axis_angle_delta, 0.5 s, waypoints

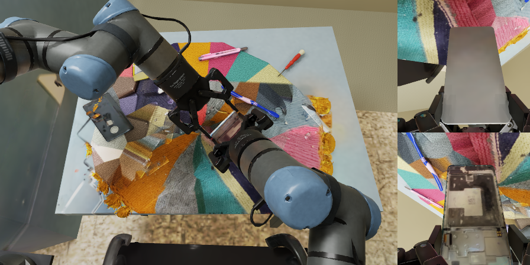R 367 -6 164, 66 31 -68, -67 66 -35, 75. L 372 9 183, -33 -68 -66, 67 -66 34, 75. Camera 61 3 765, 44 8 -90, 9 -99 -5

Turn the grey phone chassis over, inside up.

right position: 0.0 0.0 0.0; rotation: -0.90 0.31 -0.31 0.1; gripper: 6.5
left position: 0.0 0.0 0.0; gripper: 8.8
